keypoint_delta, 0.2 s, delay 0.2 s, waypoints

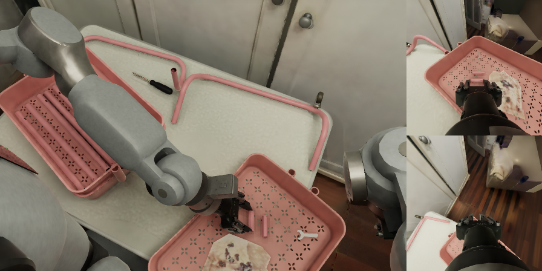R 332 600 130, 38 93 -1, -5 1 -100, 24. L 120 808 182, 59 81 -8, -10 -3 -99, 49. Camera 833, 0 89 46, 100 0 0

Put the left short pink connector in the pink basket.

R500500500500500505500500496 L501499501501499489503500511
